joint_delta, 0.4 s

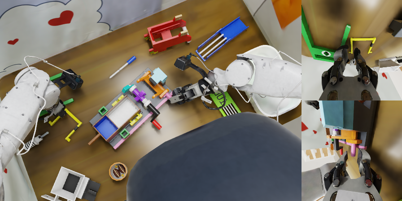R joints -36 -28 3 -92 25 -18 31, 344 -139 60, 14 83 -55, 25 -56 -79, 30. L joints -1 -65 31 -63 8 -26 -56, 475 242 51, -3 8 -100, -92 -40 -1, 16. Camera 179 25 1030, 20 -9 -98, -42 -91 0

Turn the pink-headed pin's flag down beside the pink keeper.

R498494502515507490505470 L500500500500500500500499
